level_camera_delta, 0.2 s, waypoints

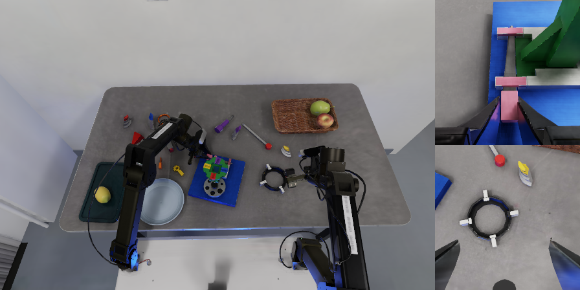R 268 769 371, -11 83 55, 98 0 19, 84. L -64 946 539, 69 70 -19, -25 -1 -97, 15. Camera 986, -2 85 53, 100 3 0

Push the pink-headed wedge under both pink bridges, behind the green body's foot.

R500500500500500500501 L502502497499500500511
